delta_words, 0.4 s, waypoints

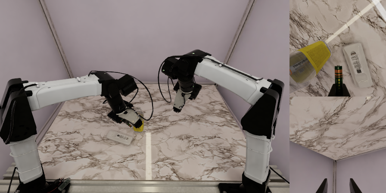R 217 414 502, 35 84 42, -78 1 63, 30. L -78 503 410, 23 97 6, -60 19 -78, 9. Camera 636, 1 65 76, 100 -2 0

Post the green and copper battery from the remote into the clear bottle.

R right 0 open 1 L right 11 up 46 away 16 tipaway 22 cw 13 tipleft 21 close 9
